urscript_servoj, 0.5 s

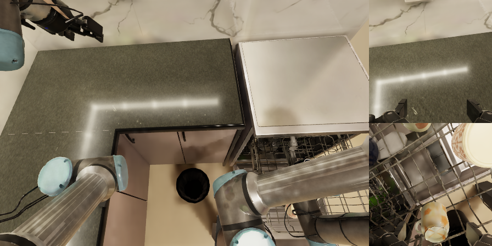R joints 19 -38 141 -183 -78 -144, 315 -478 640, 10 24 -96, -99 14 -7, 88. L joints -75 -55 -112 -77 84 -168, 383 302 1280, 45 10 -89, 19 -98 -1, 88. Camera 33 -155 1662, 40 21 -89, 33 -94 -7
servoj([0.3354, -0.6696, 2.4571, -3.1914, -1.3583, -2.5127]) # right
rq_move(0) # right
servoj([-1.3172, -0.9622, -1.9470, -1.3356, 1.4720, -2.9253]) # left
rq_move(0) # left

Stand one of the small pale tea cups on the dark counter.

servoj([0.4540, -0.6469, 2.4886, -3.3019, -1.4136, -2.5322]) # right
